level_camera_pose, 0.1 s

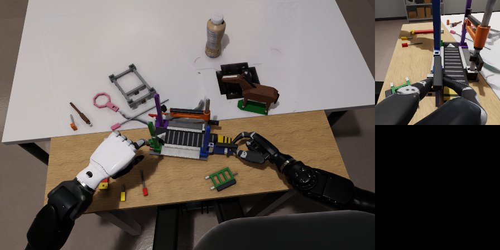R 133 788 321, -94 33 6, 7 2 100, 12, tips -1 98 169, -1 134 177, -14 100 120, -32 100 120, -50 102 118. L -112 696 271, 57 71 41, 42 -68 60, 31, tips -1 97 165, -5 145 174, 7 102 116, 26 106 115, 44 111 111. Camera 872, 0 90 45, 100 0 0
R533697330406533506507502600012t500500500i500500500m500500500r500500500l500500500 L472674318557571541542432560031t500500500i500500500m500500500r500500500l500500500

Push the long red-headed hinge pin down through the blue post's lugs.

R533697330406533506507502600000 L475680316549580535557440557029
